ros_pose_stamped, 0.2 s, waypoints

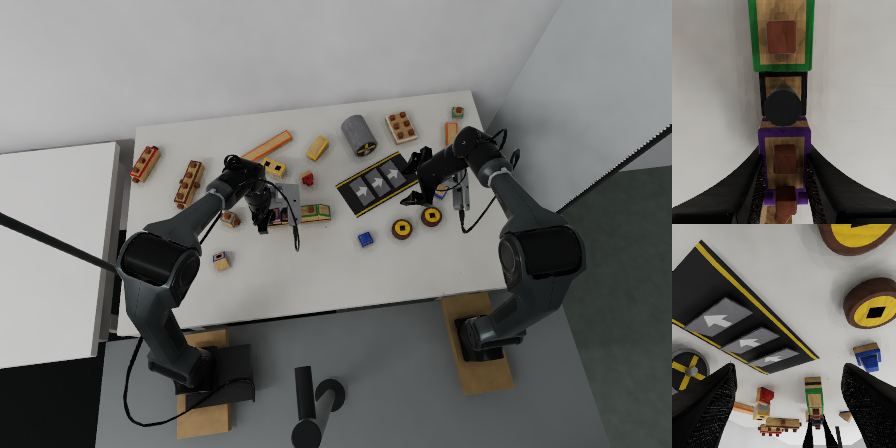R 358 -201 93, 11 50 -86, -98 17 -2, 80. L 337 149 49, 2 0 -100, -100 -2 -2, 31. Camera -46 -5 908, 37 -2 -93, -9 -100 -2
right_pose: {position: {x: 0.3579, y: -0.2013, z: 0.0934}, orientation: {x: -0.623, y: 0.737, z: 0.162, w: 0.208}}
right_gripper: {position: 0.0804}
left_pose: {position: {x: 0.3370, y: 0.1488, z: 0.0490}, orientation: {x: -0.713, y: 0.702, z: -0.007, w: 0.005}}
left_gripper: {position: 0.0310}

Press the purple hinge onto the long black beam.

right_pose: {position: {x: 0.3579, y: -0.2012, z: 0.0934}, orientation: {x: -0.622, y: 0.737, z: 0.161, w: 0.209}}
right_gripper: {position: 0.0810}
left_pose: {position: {x: 0.3287, y: 0.1532, z: 0.0335}, orientation: {x: -0.709, y: 0.705, z: 0.021, w: -0.004}}
left_gripper: {position: 0.0000}
